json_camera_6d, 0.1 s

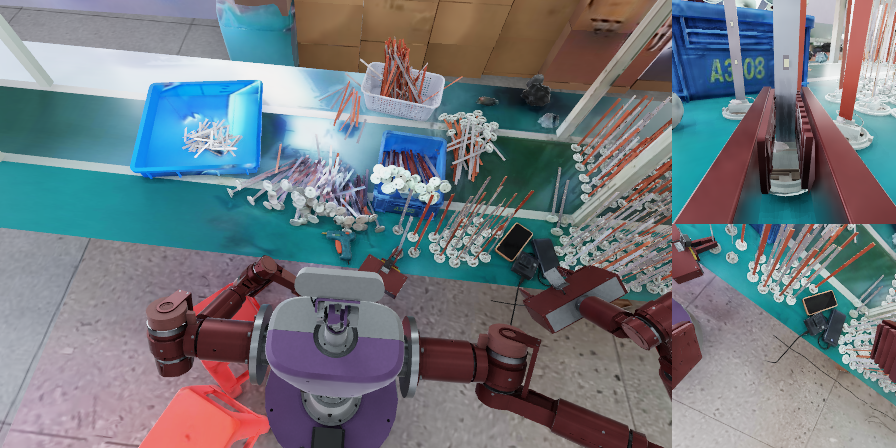R 484 137 894, 3 -12 99, 85 -52 -8, 92. L 231 100 1418, 56 -75 34, 83 50 -25, 9. Camera 1329, 2 -47 -88
{"right": {"position": [0.484, 0.137, 0.894], "rotation": [-0.523, -0.848, -0.085, 0.852, -0.517, -0.084], "gripper": 0.092}, "left": {"position": [0.231, 0.100, 1.418], "rotation": [-0.020, -0.425, -0.905, 0.826, 0.503, -0.254], "gripper": 0.009}}

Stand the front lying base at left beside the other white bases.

{"right": {"position": [0.484, 0.137, 0.894], "rotation": [-0.523, -0.848, -0.087, 0.852, -0.517, -0.084], "gripper": 0.092}, "left": {"position": [0.231, 0.101, 1.421], "rotation": [-0.018, -0.428, -0.904, 0.825, 0.505, -0.255], "gripper": 0.000}}
